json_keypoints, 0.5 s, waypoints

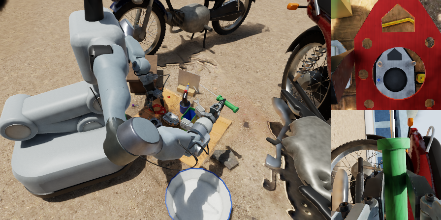R 485 -313 466, 86 50 7, -6 -3 100, 22. L 249 -24 219, 19 -45 -87, -89 -45 4, 82. Camera -20 -871 1109, 24 66 -71, 94 -35 0
{"right": {"points": [381.4, -373.7, 457.6, 486.1, -312.5, 445.5, 483.3, -313.9, 487.3]}, "left": {"points": [226.0, 29.7, 324.0, 203.2, -47.3, 221.4, 293.9, -1.3, 217.2]}}

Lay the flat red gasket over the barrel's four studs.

{"right": {"points": [381.4, -373.6, 457.7, 485.4, -312.7, 456.1, 484.0, -313.4, 476.7]}, "left": {"points": [216.6, 20.2, 267.5, 207.7, -27.4, 153.5, 262.2, 0.5, 154.0]}}
